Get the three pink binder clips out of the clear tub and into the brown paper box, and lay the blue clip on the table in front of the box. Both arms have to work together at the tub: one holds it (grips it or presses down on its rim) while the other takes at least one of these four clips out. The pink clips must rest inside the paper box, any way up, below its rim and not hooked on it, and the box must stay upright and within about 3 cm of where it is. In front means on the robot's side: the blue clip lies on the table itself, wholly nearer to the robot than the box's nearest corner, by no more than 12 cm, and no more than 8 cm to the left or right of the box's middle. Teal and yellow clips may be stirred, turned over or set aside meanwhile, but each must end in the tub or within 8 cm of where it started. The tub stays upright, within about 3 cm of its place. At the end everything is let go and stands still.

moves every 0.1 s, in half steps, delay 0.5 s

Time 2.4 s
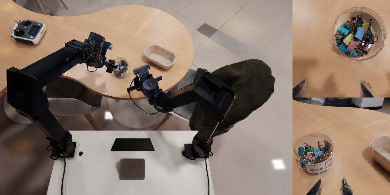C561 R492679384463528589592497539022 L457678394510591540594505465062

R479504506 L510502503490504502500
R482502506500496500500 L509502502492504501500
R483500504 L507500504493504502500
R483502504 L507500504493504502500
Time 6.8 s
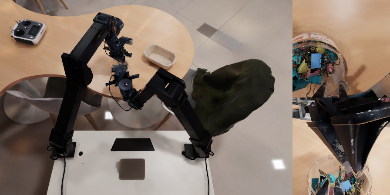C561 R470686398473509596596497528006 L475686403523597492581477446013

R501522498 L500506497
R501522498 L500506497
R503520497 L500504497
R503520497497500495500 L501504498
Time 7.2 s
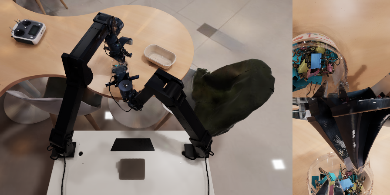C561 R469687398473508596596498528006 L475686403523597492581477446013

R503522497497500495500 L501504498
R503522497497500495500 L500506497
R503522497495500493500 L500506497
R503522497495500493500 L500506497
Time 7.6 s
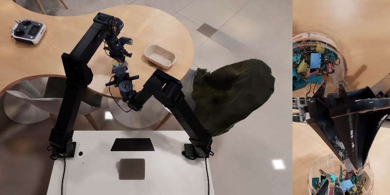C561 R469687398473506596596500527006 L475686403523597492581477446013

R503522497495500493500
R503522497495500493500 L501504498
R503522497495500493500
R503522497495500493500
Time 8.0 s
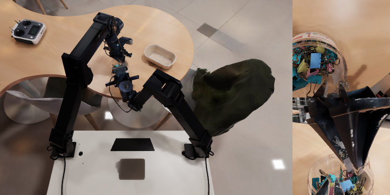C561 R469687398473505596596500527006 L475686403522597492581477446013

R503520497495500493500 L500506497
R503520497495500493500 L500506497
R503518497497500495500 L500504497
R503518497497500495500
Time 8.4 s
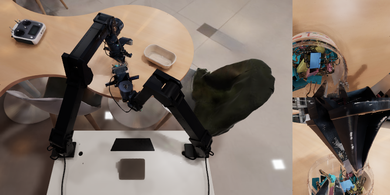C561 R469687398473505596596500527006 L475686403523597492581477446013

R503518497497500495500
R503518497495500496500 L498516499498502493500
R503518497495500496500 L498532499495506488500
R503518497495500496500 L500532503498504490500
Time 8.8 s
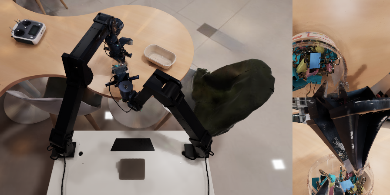C561 R469687398473506596596500527006 L475686403523597491581476446013

R503518497495500496500 L507524504502502494500
R503518497497500495500 L510516501
R503518497495500493500 L513510500
R503518497494500495500 L510510501
R503518497494500495500 L507514501
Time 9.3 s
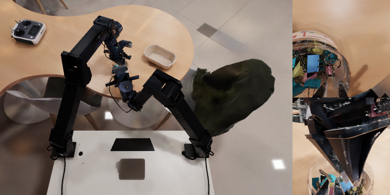C561 R469687398473505596596500527006 L474692402526596487579471446013

R503518497495500496500 L504516498
R503518497497500495500 L501518496
R503518497497500495500 L497516495
R503518497497500495500 L493514496498498506500
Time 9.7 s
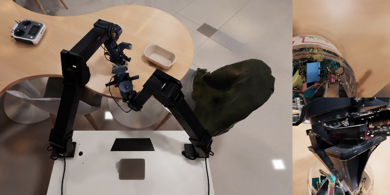C561 R469687398473505596596500527006 L475694403528595489578471445013

R503518497497500495500 L497506500497498503495
R503518497497500495500 L497506500499498502495
R503518497495500496500 L498506499499500502494
R503518497495500496500 L498504499499500502495
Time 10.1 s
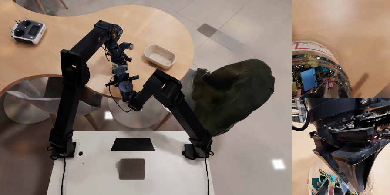C561 R469687398473506596596500527006 L476696402529595489578470444013

R503518497495500496500
R503518497497500495500
R503518497495500493500
R503518497495500496500
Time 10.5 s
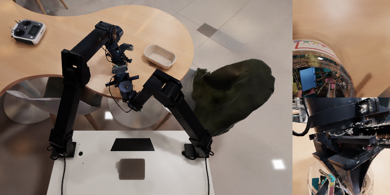C561 R469687398473505596596500527006 L476696402528595488578470445003

R503518497495500496500 L496492502
R503518497495500496500 L495482506
R503518497495500493500 L492468509502500501500
R503518497495500493500 L489464509503500500500
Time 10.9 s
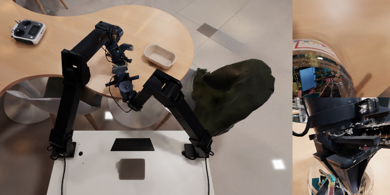C561 R469687398473505596596500527006 L476696402528595489578470445000

R503518497495500493500 L488456508507498501500
R503518497497500495500 L489450509510496503500
R503518497495500493500 L496440507519488508500
R503518497495500496500 L502432504525482513500
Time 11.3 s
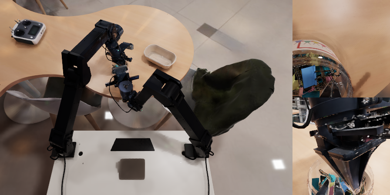C561 R469687398473505596596500527006 L476693403528595489578471444000

R503518497495500496500 L516440503531478516500
R503518497495500496500 L526450503531478516500
R503518497495500496500 L527470505527482512500
R503518497495500493500 L522484508519486508500
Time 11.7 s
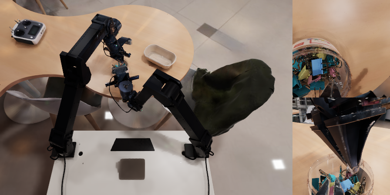C561 R469687398473505596596500527006 L474685405526596496580476445000

R503518497495500493500 L518494507512490505500
R503518497495500493500 L512494507510490503500
R503518497495500493500 L512494505510492503500
R503518497495500493500 L513492503512492505500
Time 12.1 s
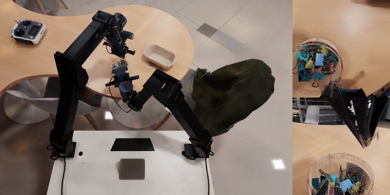C561 R469687398473505596596500527006 L479676405516598514587493451000

R503518497497500495500 L517490501512494505500
R503518497497500495500 L512490505509494502500
R503518497495500496500 L503492505507496501500
R503518497494500495500 L500492506506498500500
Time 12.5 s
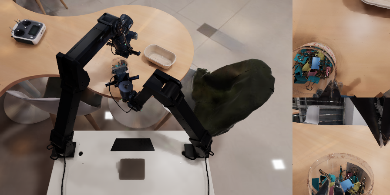C561 R469687398473505596596500527006 L481677405512597520590498456000

R503518497495500496500 L499492507
R503518497495500493500 L498490506
R503518497497500495500 L498490506
R503518497497500495500 L498490506
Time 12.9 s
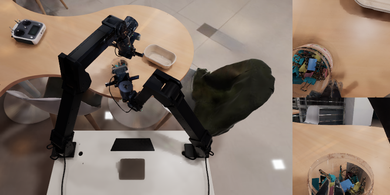C561 R469687398473505596596500527006 L484677404509597523590502457000

R503518497497500495500 L499490504
R503518497494500495500 L499490504
R503518497495500496500 L498490506
R503518497495500496500 L498490506
R503518497497500495500 L499492504
R503518497497500495500 L499490504
R503518497497500495500 L498490506
R503518497494500495500 L498490506
R503518497494500495500 L499490504
R503518497494500495500 L499490504
R503518497497500495500 L498490506
R503518497497500495500 L498490506
R503518497497500495500 L499490504
R503518497497500495500 L499490504
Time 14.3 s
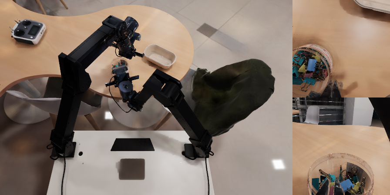C561 R469687398473506596596500527006 L484677404509597524590502457000

R503518497497500495500 L498490506
R501518498495500496500 L498490506
R503518497495500496500 L498490506
R503518497495500496500 L498490506
R503518497497500495500 L499490504
R503518497497500495500 L499492504
R501518498495500496500 L500494503
R501518498494500495500
R503518497494500495500
R503518497495500493500
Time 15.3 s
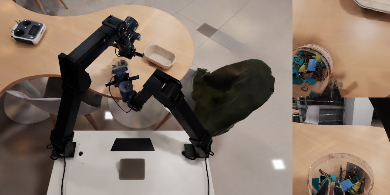C561 R469687398473505596596500527006 L484676405509597524590502457000

R504518498497500495500
R503518497497500495500
R503518497497500495500 L485510503489506491507
R503518497495500496500 L466522503477514483507
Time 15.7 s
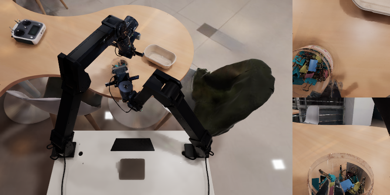C561 R469687398473506596596500527006 L484676405509596525590502457000

R501518498495498496500 L453530503470520480508
R503518497495500496500 L454538498467524480506
R504518498497500495500 L465540492466528479507
R504518498497500495500 L472538487467526480505
R503518497497500495500 L484528484476520485500
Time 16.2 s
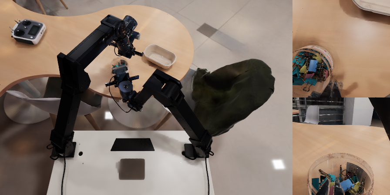C561 R469687398473505596596500527006 L482676406515597520589496455003

R504518498495500496500 L497526482481512492500
R504518498494500495500 L507526485485508496500
R503518500494500495500 L509530484484506497500
R504518498495500493500 L506522487488504498500
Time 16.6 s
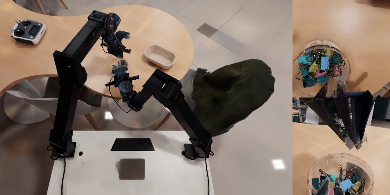C561 R469687398473505596596500527006 L472682407527596501582477448011

R504518498497500495500 L507516488491502498500
R504518498497500495500 L509516489493502499500
R504518498497500495500 L512520486491502498500
R503518500497500495500 L512524486490502499500
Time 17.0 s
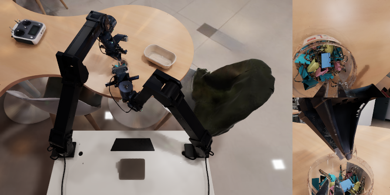C561 R469687398473506596596500527006 L471685406530595492579471446011

R503518500495500496500 L512524489490502499500
R504518498495500496500 L511516491493500499500
R504518498495500496500 L506510490494500498500
R503518500497500495500 L504506493
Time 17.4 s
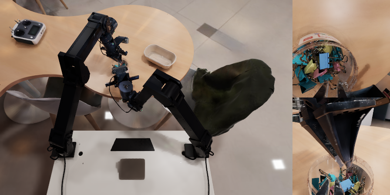C561 R469687398473506596596500527006 L471687405529595489579470446011

R503518500495500493500 L504498495
R503516500495500493500 L505496494
R504518498494500495500 L505496494
R504518498494500495500 L505498494
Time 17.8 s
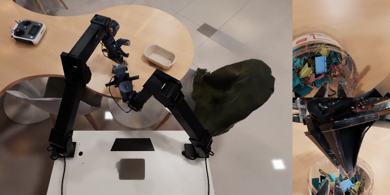C561 R469687398473505596596500527006 L473691404528595486579469447011

R504518498495500496500 L505500494
R503518500497500495500 L505498494
R503518500497500495500 L505498494
R504516498497500495500 L505498494
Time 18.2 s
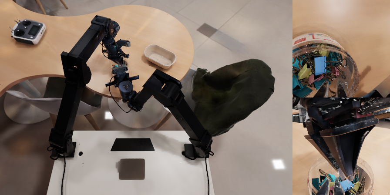C561 R469687398473506596596499527006 L473690404528595487579469447011

R504518498497500495500 L505498494
R503518500495500496500 L504498495
R503518500495500496500 L502498494
R503518500495500496500 L504498493
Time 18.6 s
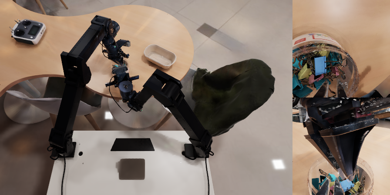C561 R469687398473506596596499527006 L473691404528595487579469447011

R503518500497500495500 L505500491
R501518498497500495500 L505500491
R503518497497500495500 L504500493
R504518498494500495500 L505500494
R503518500494500495500 L505498494
R503518500494500495500 L505498494
R504518498497500495500 L504498495
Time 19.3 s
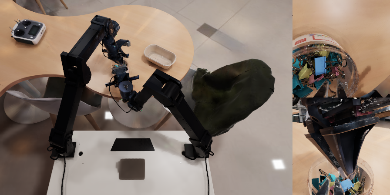C561 R469687398473505596596500527006 L473690404528595487579469447011

R504518498497500495500 L505498494
R503518500497500495500 L505500491
R503518500495500496500 L505502491
R504518498495500496500 L504502493
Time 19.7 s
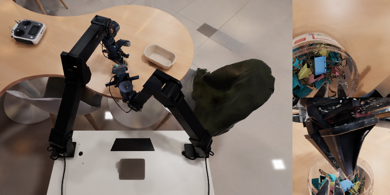C561 R469687398473506596596500527006 L473690404528595487579469447011

R504518498497500495500 L502500494
R503518500497500495500 L505500494
R503516500497500495500 L512502489
R503518500494500495500 L517504483
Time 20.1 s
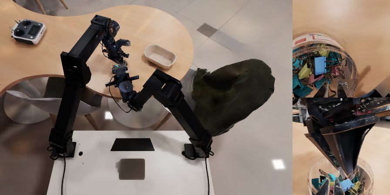C561 R469687398473505596596500527006 L473690404528595487579469447011

R503518500494500495500 L521506481
R501518498494500495500 L524504481
R503518497497500495500 L519508487
R504518498497500495500 L513512490
R504516498497500495500 L508514494
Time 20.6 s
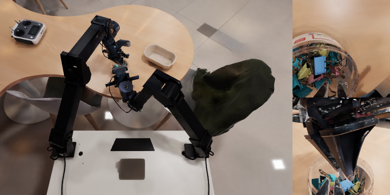C561 R469687398473505596596500527006 L473691403528595486579469447011

R504518498497500495500 L505514494
R503518500495500496500 L504508495
R503516500495500496500 L504508495
R504518498495500496500 L505512494
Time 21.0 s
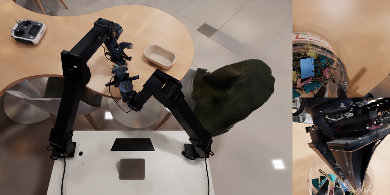C561 R469687398473506596596500527006 L476693401528595486579469447011

R504518498497500495500 L505510494
R503518500497500495500 L504506495
R503516500497500495500 L502504494
R503516500495500496500 L504504493
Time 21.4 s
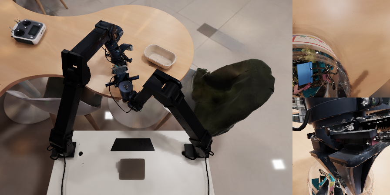C561 R469687398473506596596500527006 L476695401528595487579469447011

R503518500494500495500 L504502493
R503518500494500495500 L504500493496500499495
R504518498495500493500 L504500493496500499495
R504518498497500495500 L504500493496500499495
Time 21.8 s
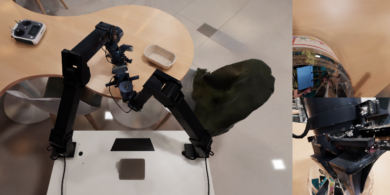C561 R469687398473505596596500527006 L476697401529595487579469447011

R503518500497500495500 L508500491495502496495
R503518500497500495500 L510500488494502495500
R501518498495500496500 L514500486494502492500
R501516498495500496500 L516500484494502492500
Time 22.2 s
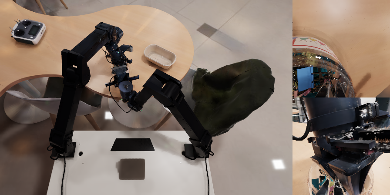C561 R469687398473506596596500527006 L476697402527595488579470447006

R503518500495500496500 L517500486494502492500
R503518500495500493500 L517500486492502494504
R503518500497500495500 L517500486492502494500
R503518500495500496500 L517502486494502492500
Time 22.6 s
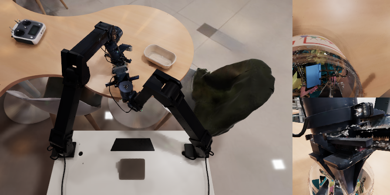C561 R469687398473505596596500527006 L474697402526596489580472447003

R501518498494500495500 L517504483494502492500
R501518498494500495500 L517502486494502492500
R503518500495500493500 L517500486492504494500
R503518500497500495500 L516500484492504494500
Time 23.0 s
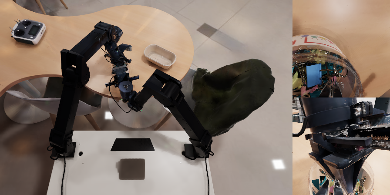C561 R469687398473505596596500527006 L474696402526596489580472447003

R503518500497500495500 L516502484492502494500
R501516498495500496500 L516504484492502494500
R501516498495500496500 L516504484492502494500
R503518500497500495500 L516504484492502494500
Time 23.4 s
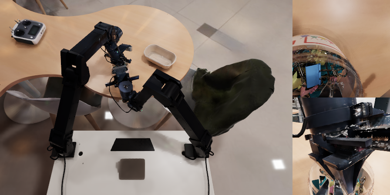C561 R469687398473506596596500527006 L474696402526596489580472447003

R503518500497500495500 L516504484492502494500
R503516500497500495500 L516504484492502494500
R503518500494500495500 L516504484492502494500
R503518500494500495500 L516504484492502494500
R501518498494500495500 L514504486492502494500
R501518498497498495500 L514504486492502494500
R503518500497498495500 L514502486492502494500
R501516498497498495500 L512500486494502495500
R500516497497498495500 L512500486494502495500
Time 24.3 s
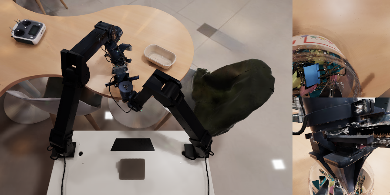C561 R469687398473506596596500527006 L475696402527596489580472447002

R500518497495498496500 L512500486494502495500
R501518498495498496500 L508490491491502495500
R501516498495498496500 L504480495488502498500
R501518498497498495500 L497466500493502496500
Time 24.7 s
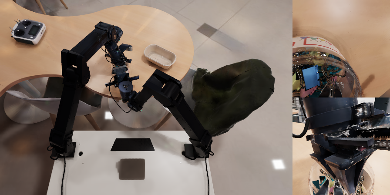C561 R469687398473505596596500527006 L475697402527596489580471447002

R500518497495498493500 L488460505498502496500
R500516497495498493500 L484452510508498496500
R501518498494498495500 L479450516516496500500
R501518498495498496500 L481442516526490509500
R501518498495498496500 L489434517534484518500
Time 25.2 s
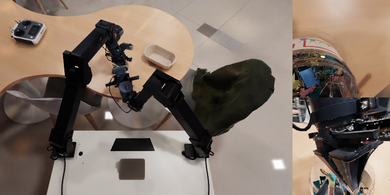C561 R469687398473505596596500527006 L476694403528595486579469447002

R500516497497498495500 L500442518539480525500
R500518497497498495500 L511452517538478527500
R501516498495498496500 L511472517530478523500
R501516498495500496500 L507486519524482518500
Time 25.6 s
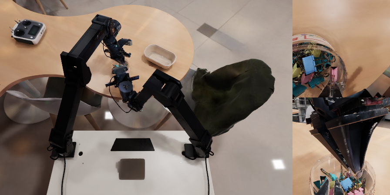C561 R469687398473506596596500527006 L475685403531594491579469447003

R501518498495500496500 L503494518518486513500
R501518498495500496500 L497494519517488511500
R503518500497500495500 L496490517515490510500
R503518500497500495500 L496490517515490510500
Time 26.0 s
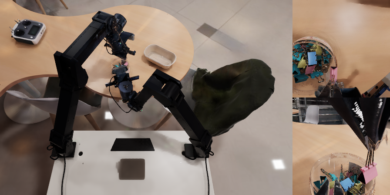C561 R469687398473506596596499527006 L481676403520597511586488450003

R503516500497500495500 L499490517515490510500
R503516500495500496500 L499490517516490509500
R503518500495500496500 L492490519514492509500
R503518500495500496500 L486490520512494507500
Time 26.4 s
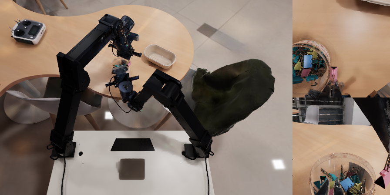C561 R469687398473506596596500527006 L484677403515597517589494454003

R501518498495500493500 L482490519510494506500
R501516498497500495500 L482492519509494505500
R503518500497500495500 L482490519509496505500
R503518500495500496500 L485488518509496505500
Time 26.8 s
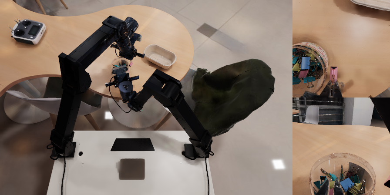C561 R469687398473505596596500527006 L486677403512597521590498456003

R503516500495500496500 L486488517509496505500
R503516500495500496500 L485488518509496505500
R503518500495500493500 L483490517509496505500
R503518500495500493500 L483490517509496505500
